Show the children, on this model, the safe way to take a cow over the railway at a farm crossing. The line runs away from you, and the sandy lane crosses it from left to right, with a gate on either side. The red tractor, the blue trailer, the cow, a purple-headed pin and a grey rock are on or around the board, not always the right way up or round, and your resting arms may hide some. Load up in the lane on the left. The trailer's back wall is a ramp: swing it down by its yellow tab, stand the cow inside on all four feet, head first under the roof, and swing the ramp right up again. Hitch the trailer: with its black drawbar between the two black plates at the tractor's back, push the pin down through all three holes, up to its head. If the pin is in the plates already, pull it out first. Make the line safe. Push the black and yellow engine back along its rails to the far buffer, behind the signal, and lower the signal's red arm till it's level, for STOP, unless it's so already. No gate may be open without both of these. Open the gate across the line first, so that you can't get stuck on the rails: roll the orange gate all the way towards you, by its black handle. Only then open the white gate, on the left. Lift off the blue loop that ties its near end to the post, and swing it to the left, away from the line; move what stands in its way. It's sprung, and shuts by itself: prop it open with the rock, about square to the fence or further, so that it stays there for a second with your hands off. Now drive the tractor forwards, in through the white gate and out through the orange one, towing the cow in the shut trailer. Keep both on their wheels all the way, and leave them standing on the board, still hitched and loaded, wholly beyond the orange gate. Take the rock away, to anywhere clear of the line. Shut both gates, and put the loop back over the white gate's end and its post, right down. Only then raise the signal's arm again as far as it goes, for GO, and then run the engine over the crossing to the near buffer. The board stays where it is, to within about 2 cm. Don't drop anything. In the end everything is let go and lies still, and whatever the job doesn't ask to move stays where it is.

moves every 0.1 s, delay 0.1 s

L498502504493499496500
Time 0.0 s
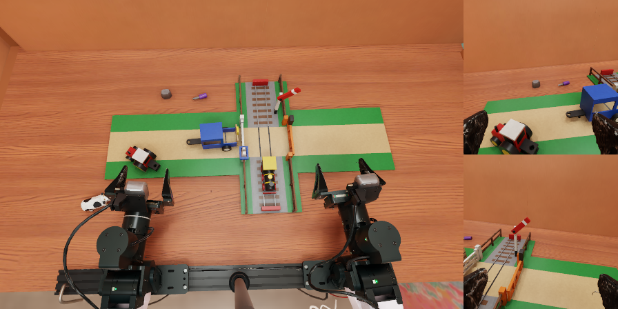C571 R569653295487504599599495513096 L456654290505509600600507495097

L497503507486498491500
L495501511478495485490
L493493513476493481490
L492491516475489479490
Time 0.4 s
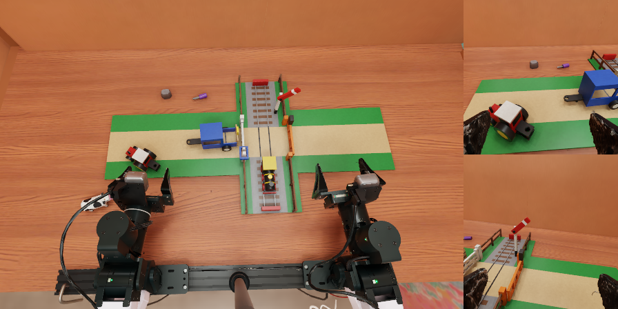C571 R569653295487504599599495513096 L455660292504530595600497497090

L492492517474487478494
L492492518474485478492
L490491519475482479494
L491491520475480480491
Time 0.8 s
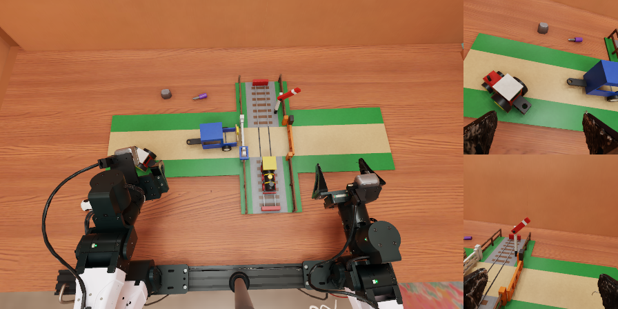C571 R569653295487504599599495513096 L453663295502564577596478516078

L491491521475479481494
L490491522476477483492
L490493523476475485494
L490493523476474487491
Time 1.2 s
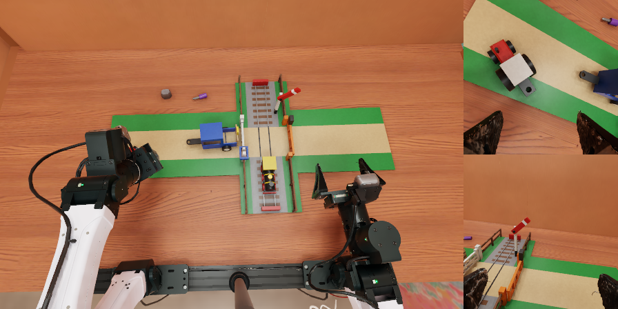C571 R569653295487504599599495513096 L450665299502588548585473545068

L489496523475473489494
L488500523475472491492
L488504523475471493494
L485515519482475498495
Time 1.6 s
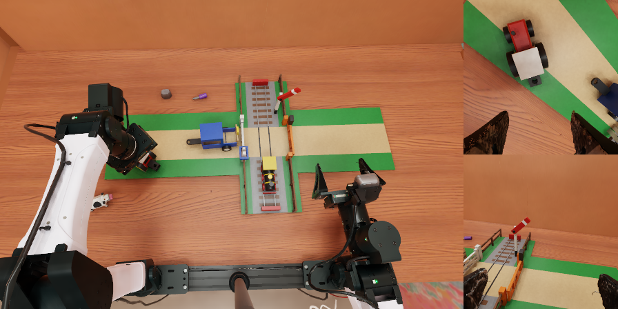C571 R569653295487504599599495513096 L448666303505599514567486573057

L483525516488480502500
L486518508494488503500
L489507506498493503500
L492498506501496503500
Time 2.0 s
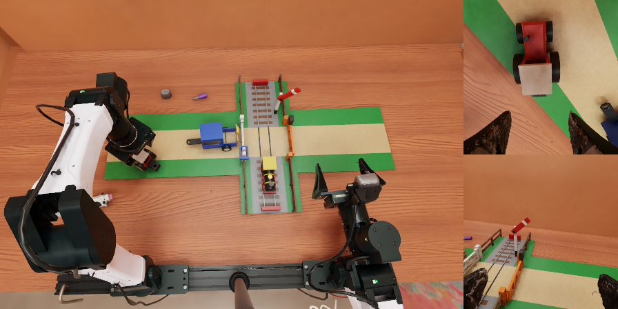C571 R569653295487504599599495513096 L445673306505600499553498585054

L493497506502497502500
L493497506502498502500
L493497506502499502500
L493497506502499502500
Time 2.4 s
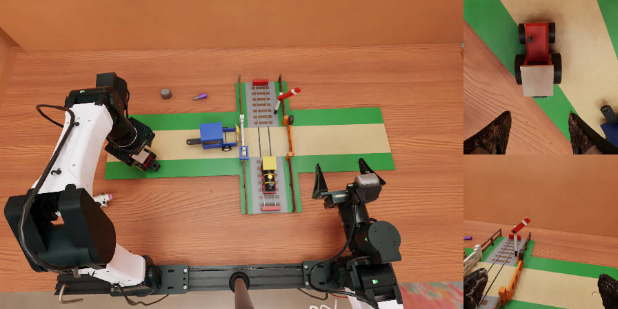C571 R569653295487504599599495513096 L445673306505600499552499586054

L494497506502499502500
L494497506502499502500
L494497506502499502500
L494497506
L494497506
L494497506
L495498504
L497500502
hold
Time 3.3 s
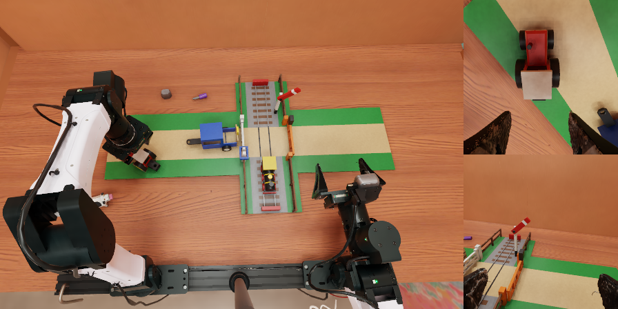C571 R569653295487504599599495513096 L444672307503600500551498586054

hold
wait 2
L498509498498499501500
L496517496497498501500
L494523494496497501500
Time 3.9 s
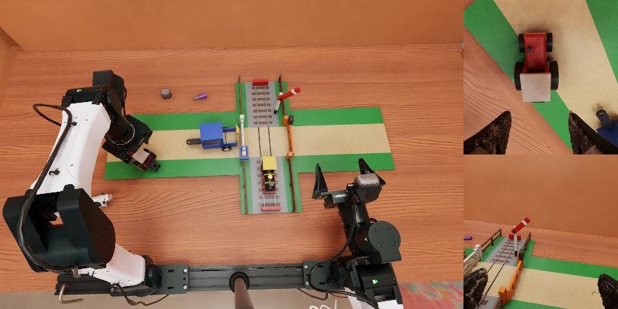C571 R569653295487504599599495513096 L443673308502600502550497586054

L494528490494497501500
L496529488494498501500
L499528488495499500500
L500525488495499500500
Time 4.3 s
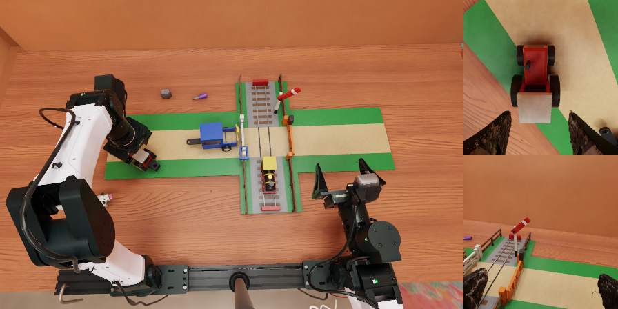C571 R569653295487504599599495513096 L441679309501600502548498588054

L501523488495499500500
L502521488495500499500
L503519487495500499500
L503515488495500499500
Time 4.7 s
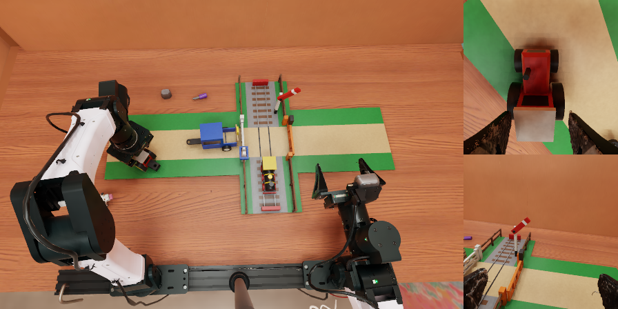C571 R569653295487504599599495513096 L440683309500600502548498588054

L503511488495500499500
L502510489496500499500
L502509489496500499500
L502509489496500499472
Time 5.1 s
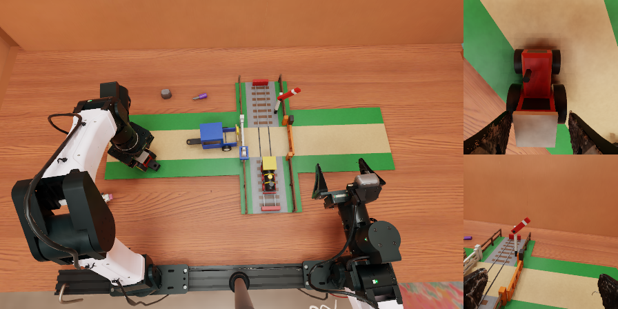C571 R569653295487504599599495513096 L440684309500600501548499588054

L503509489496500499472
L503509489496500499486
L503509489496500499492
L503509489496501499492
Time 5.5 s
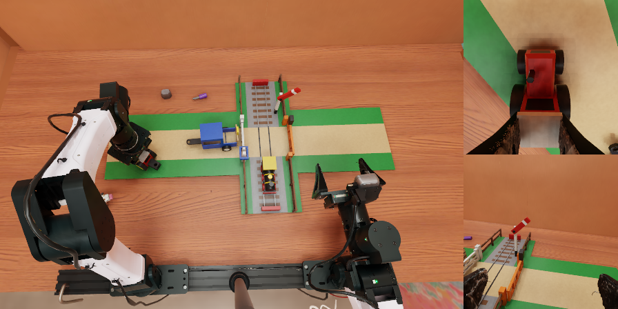C571 R569653295487504599599495513096 L440684309500600501548499588034

L503509489496501499492
L503490494499502500490
L502472499502504500490
L514473489501520500490
L525476482501537500490
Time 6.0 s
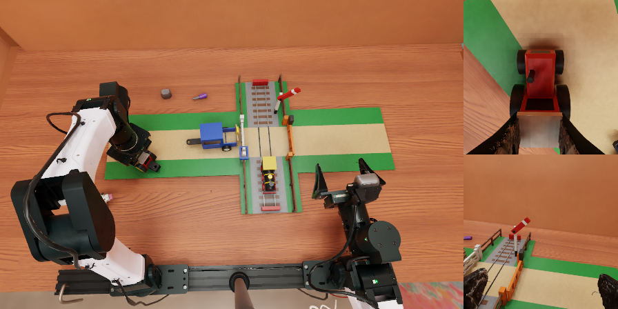C571 R569653295487504599599495513096 L441683307501600499549501587034

L532482474501550500490
L535489469500557500490
L531493468499560500490
L530494469499562500490
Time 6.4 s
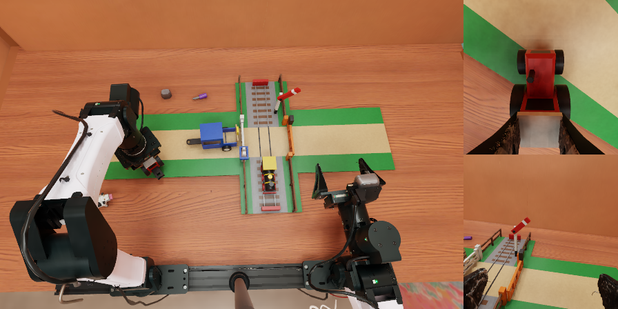C571 R569653295487504599599495513096 L449678302500600500582500558034

L529494469499563500490
L529494468499563500490
L529494468499563500490
L528494468499563500490
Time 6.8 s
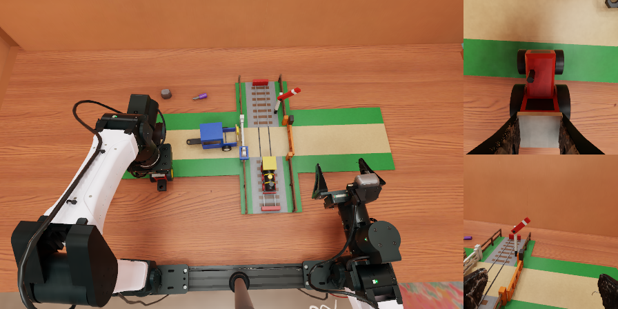C571 R569653295487504599599495513096 L458677295500600500600500501034

L528495468499563500490
L527496468499562500490
L526503470499560500490
L525510472500558500490
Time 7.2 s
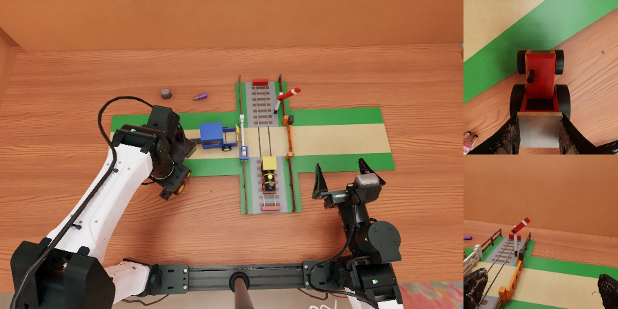C571 R569653295487504599599495513096 L467675289500600500586500450034

L516524478497541500490
L508533485496525500490
L502530488496512500490
L501526486495507500490
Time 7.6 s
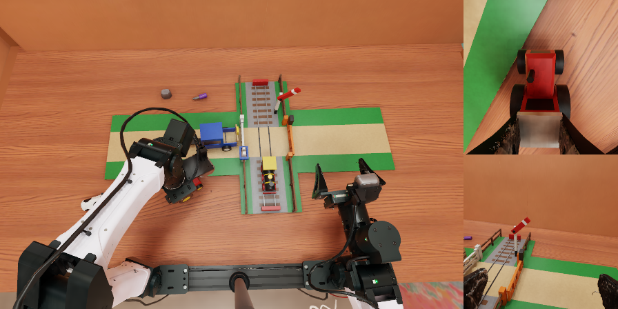C571 R569653295487504599599495513096 L472682284500600500556500417034

L501516487496505500490
L502509489497504500490
L501503493498502499490
L499501497499499499490
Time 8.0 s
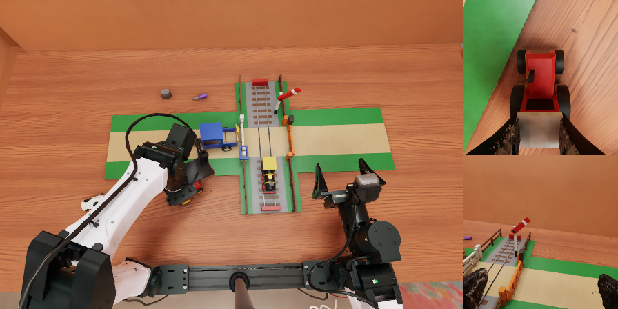C571 R569653295487504599599495513096 L472686283499600499554499416034

L500501496
L501501496
L501501496
L501501496
L501501496
L501501496
L500501496
L500501496
L500501497
L500501497
L500501497
L500501497
L500501497
L500501497
L500501497
L500501497
L500501497
L500501497
L500501497
L500501497
L500501498
L500501498
hold
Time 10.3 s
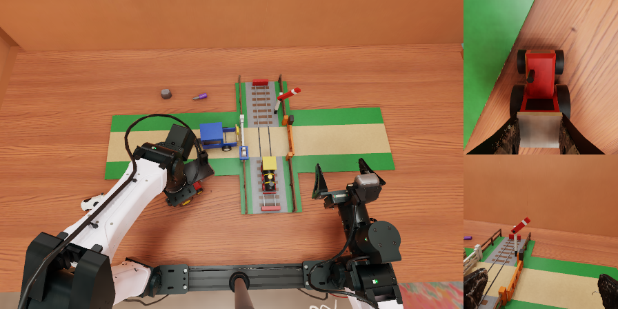C571 R569653295487504599599495513096 L472686283499600499555499416034

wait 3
L500500499500500500521
L500500500500500500521
L501486504502500499514
L502471507505500498500
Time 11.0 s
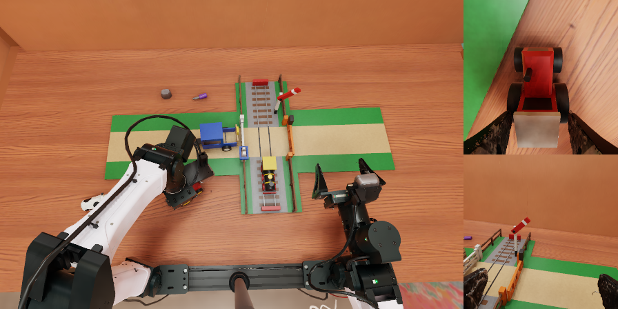C571 R569653295487504599599495513096 L472686282499600498555498416053

L506458509506503498500
L511449515508505497500
L515457528506508498500
L517467539505511500500
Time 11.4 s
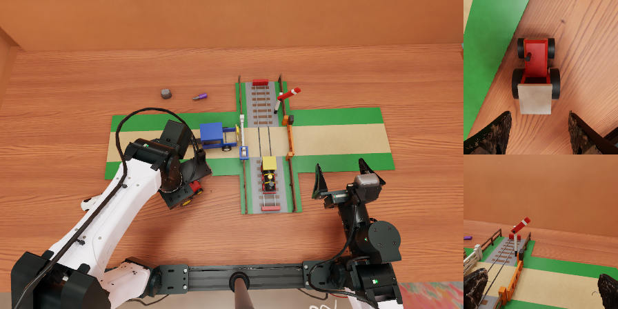C571 R569653295487504599599495513096 L471676281499600498554499416054

L517477540503511501500
L515482538502512502508
L515480541503512502508
L516477545505513502500
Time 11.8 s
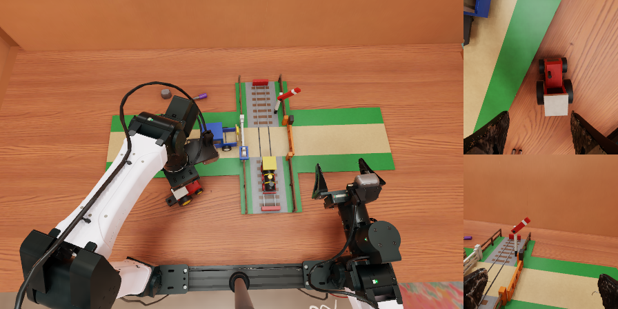C571 R569653295487504599599495513096 L475670291499600499548499412058

L515477546505513502505
L514478545505513502505
L514478546505514503500
L514479546505514503500
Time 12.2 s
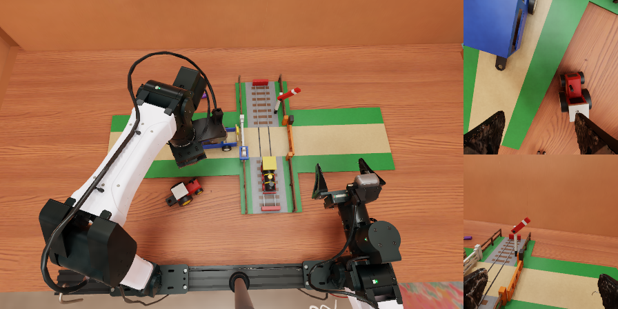C571 R569653295487504599599495513096 L480662305500600502538502408065

L514480547505514503500
L513481545505513503500
L510487532504510503500
L512498526503510502506
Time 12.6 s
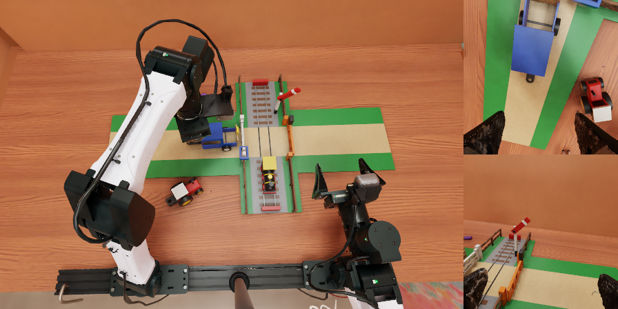C571 R569653295487504599599495513096 L483656318499600504528504404065

L515505523501510502506
L517510522500510501500
L514509515500509501500
L512508509500507501500
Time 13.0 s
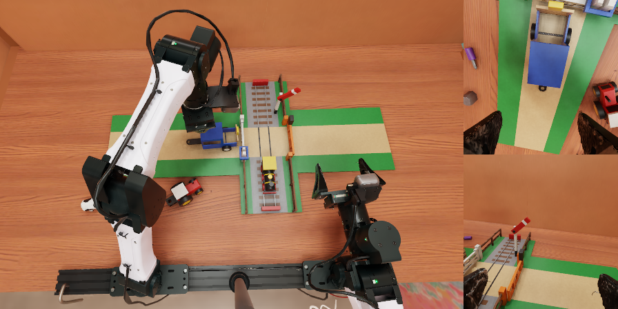C571 R569653295487504599599495513096 L486658324499600504521504402071

L511507506501505500500
L512508505501505500500
L512511504500504500500
L511513502498504500500
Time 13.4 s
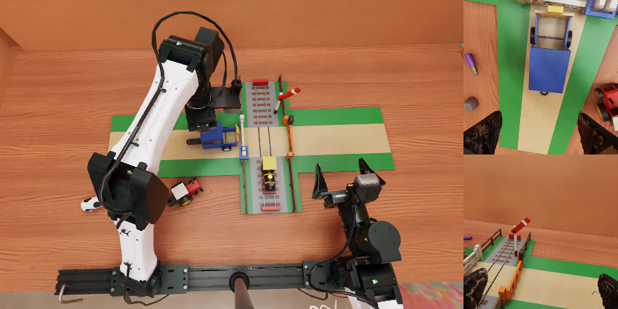C571 R569653295487504599599495513096 L487660325499600504518505402071

L510515501498504500500
L511517501498504500500
L511516500497504500500
L510512500498504500500
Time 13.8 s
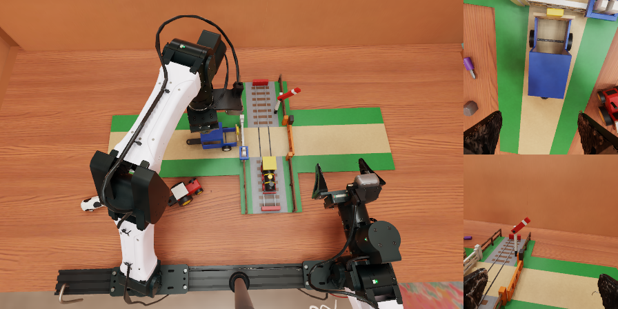C571 R569653295487504599599495513096 L488662325499600504517504402071

L509510501498503500500
L508509502499503500500
L508508502499503500500
L508508501499503500500
L508508501498503500500
L508508501498503500500
L508508502499503500500
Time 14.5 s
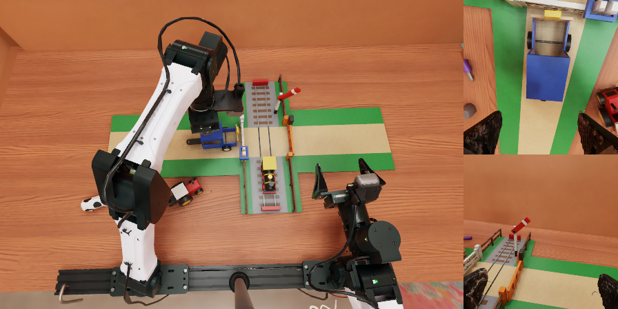C571 R569653295487504599599495513096 L489663325499600503517503401071

L508507502499503500500
L508506502499503500500
L508506502499503500500
L508506502499503500500
L508506502499503500500
L508506502499503500500
L507504502
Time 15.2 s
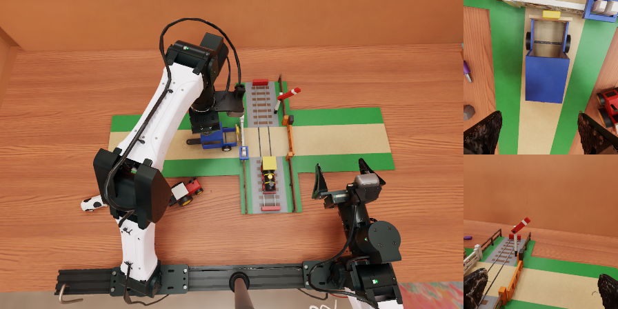C571 R569653295487504599599495513096 L489664325499600502516502401071

L505500503
L502496503
L502496503
L502496503
L502496503
L502496503
L502496503
L501496503
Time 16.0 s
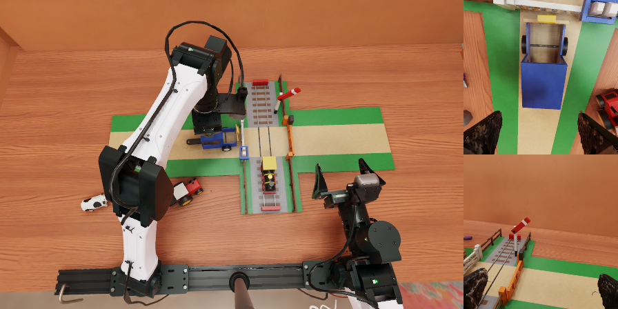C571 R569653295487504599599495513096 L490666325498600501514501401071

L501497502
L501498502
L500498502
L503505501
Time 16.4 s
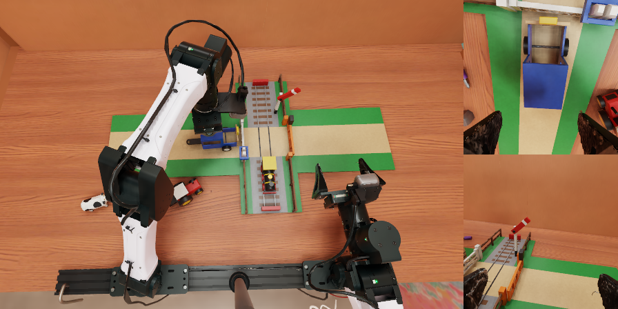C571 R569653295487504599599495513096 L490665325499600501514502401071

L505512500499501499500
L506521498498502499500
L506530494495502500500
L503533492495502501500
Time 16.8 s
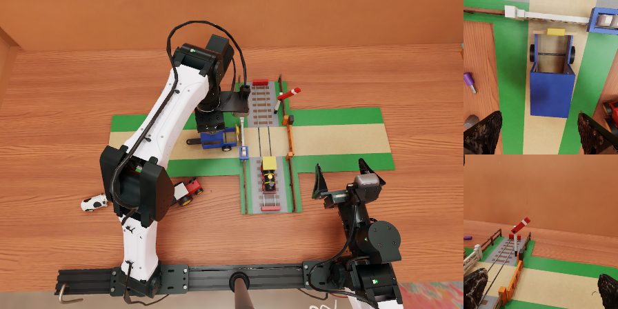C571 R569653295487504599599495513096 L493667327501600504513504401071

L502533492495502501500
L500529492495501501500
L498526492496500501500
L497523492496500501500
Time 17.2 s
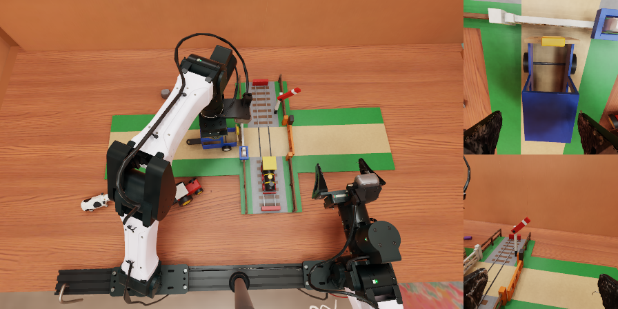C571 R569653295487504599599495513096 L494674327501600503511503401071

L496521491496500502500
L496515493497500502500
L497511494497500502500
L497509495497500501500
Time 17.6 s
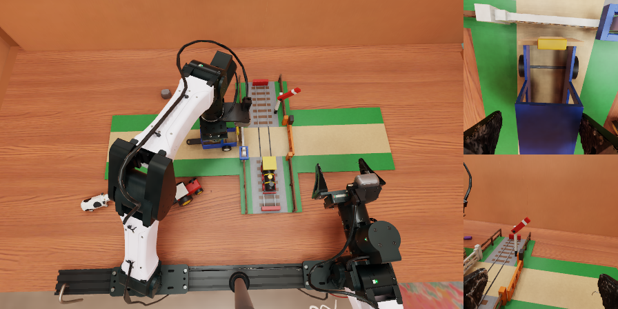C571 R569653295487504599599495513096 L494678327501600502511502401071

L497509495
L497508495497500501472
L497508495497500501472
L497508495498500502486
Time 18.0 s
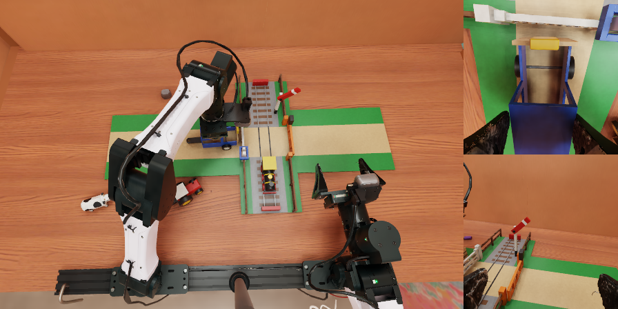C571 R569653295487504599599495513096 L494678326502600502511502401055

L497508495498500502491
L496508495498500502492
L496508495497500502492
L497488498500498500490
L498467501504496499490
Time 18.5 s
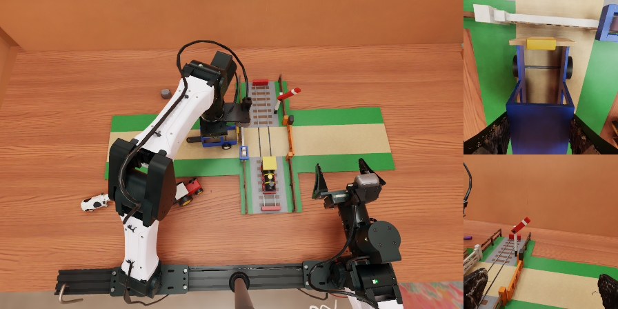C571 R569653295487504599599495513096 L494678326502600502511502401052

L483468500502479499490
L468476499501461499490
L460482497501448498490
L456481499503440498490
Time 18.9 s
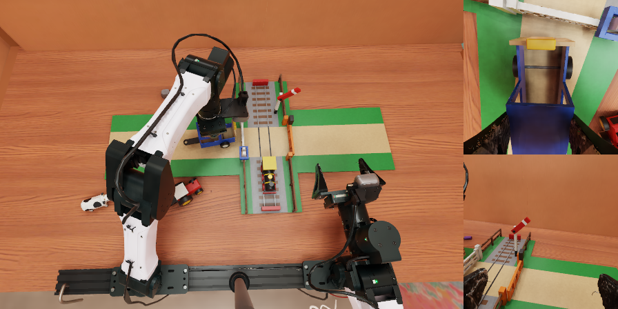C571 R569653295487504599599495513096 L491675326501600500529500404052

L458481496502437498490
L462483495502436498490
L462486494502436498490
L461486493502435498490
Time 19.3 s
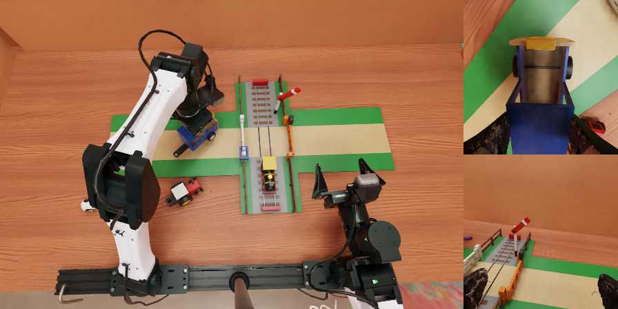C571 R569653295487504599599495513096 L479673326501600500578499437052

L461485494503435498490
L461485494503435498490
L461485494503435498490
L462486494502435498490
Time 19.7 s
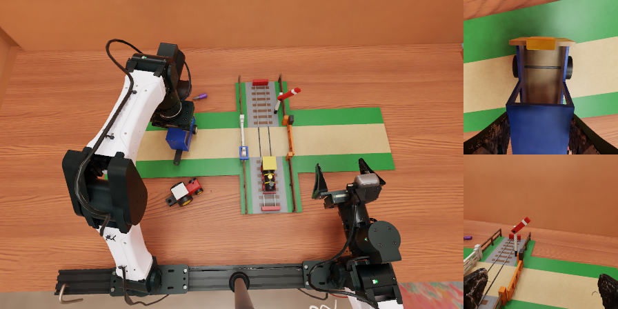C571 R569653295487504599599495513096 L468671325502600501600498494052

L459487492502435500490
L457487489502435502490
L457481492504435501490
L458476497507435501490
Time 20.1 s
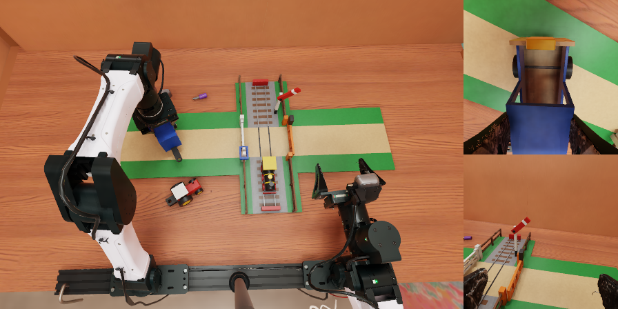C571 R569653295487504599599495513096 L457670325502600502584498554052

L458477497506435501490
L458478496506435501490
L459496493502436502490
L460512490499437502490
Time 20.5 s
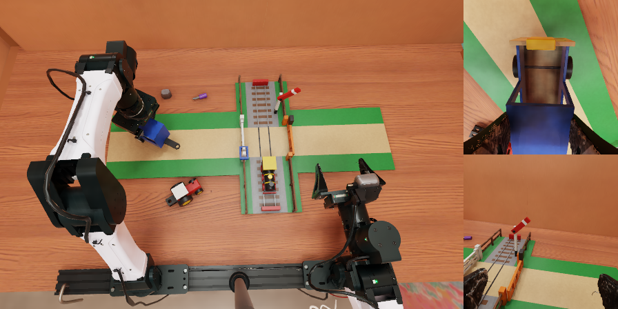C571 R569653295487504599599495513096 L445669324501600503537497593052

L470523489498455502490
L481532489497472502490
L489528489497485503490
L492523490496491503490
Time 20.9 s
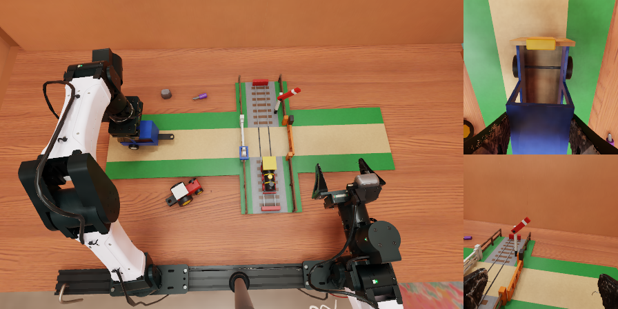C571 R569653295487504599599495513096 L439675324500600504497496600052

L492516490496494503490
L491511491497496503490
L498509491497499502490
L505509491496502500490
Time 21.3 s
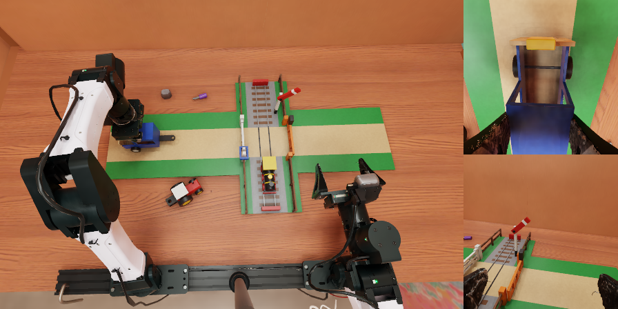C571 R569653295487504599599495513096 L439678324500600504494496600052

L504509491496501500490
L503509491496501500490
L501509491496501501490
L501509491496501501490
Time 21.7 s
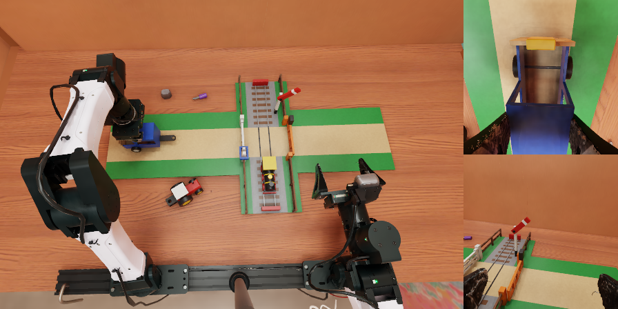C571 R569653295487504599599495513096 L439678324500600504494496600052

L500509491496500501490
L500509491497500501490
L499509491496500501490
L499509490496500501490
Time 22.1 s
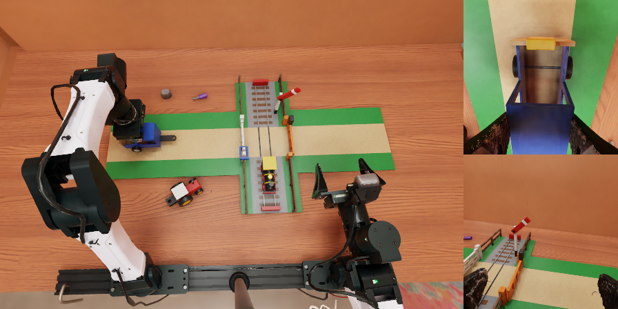C571 R569653295487504599599495513096 L440678324500600504494496600052

L499505495498500500521
L500500500500500500521
L496486499501500502514
L492472498502500505500
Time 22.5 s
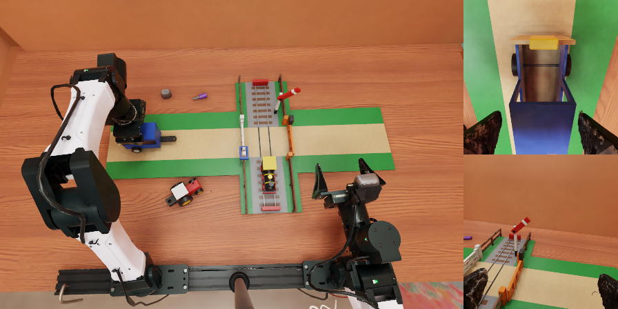C571 R569653295487504599599495513096 L440678324501600504495496600071

L491460498503498506500
L491454498503497507500
L485460500503498517490
L479470503503499526490
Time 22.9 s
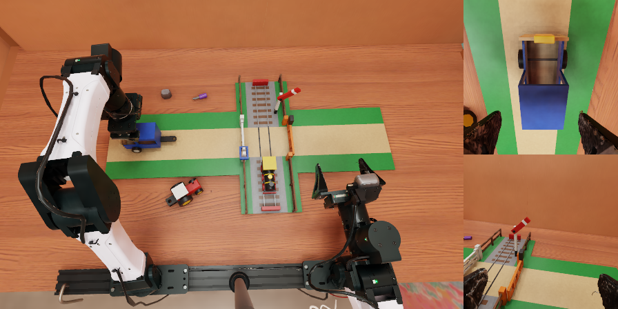C571 R569653295487504599599495513096 L440669324499600503495497600070

L469481500501498534486
L459486497500496539491
L457501496499495532495
L461516494496495523500
